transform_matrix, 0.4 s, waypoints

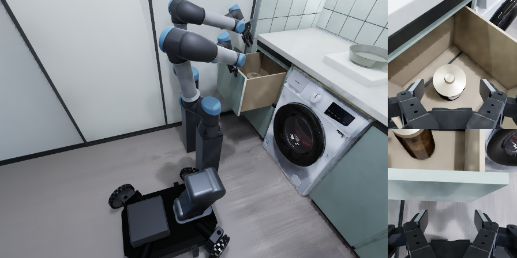R 292 103 729, 38 2 -92, 5 -100 0, 64. L 532 319 828, 42 -43 -80, -71 -70 1, 74. Camera -381 -1042 1438, 22 68 -70, 95 -31 0
right matrix: 0.922 0.046 0.384 0.292 0.042 -0.999 0.018 0.103 0.385 -0.001 -0.923 0.729; gripper: 0.064
left matrix: 0.567 -0.710 0.416 0.532 -0.563 -0.704 -0.433 0.319 0.601 0.011 -0.799 0.828; gripper: 0.074

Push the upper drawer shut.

right matrix: 0.940 0.004 0.342 0.313 0.005 -1.000 0.000 0.099 0.342 0.002 -0.940 0.705
left matrix: 0.675 -0.571 0.468 0.503 -0.466 -0.821 -0.329 0.333 0.572 0.004 -0.820 0.874; gripper: 0.085
